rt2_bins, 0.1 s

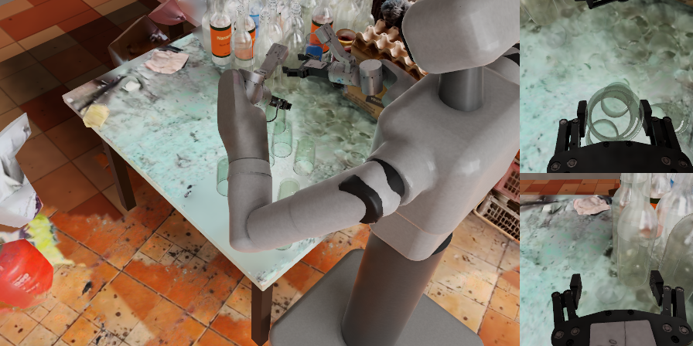R 569 -222 195, 95 14 -28, 14 -99 -2, 70. L 473 -46 216, 25 -66 -71, -94 -35 -1, 54. Camera -251 725 1176, 46 -45 -76, -69 -72 2

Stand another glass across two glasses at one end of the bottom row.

0 128 128 128 128 128 128 0 128 128 126 128 128 128 99
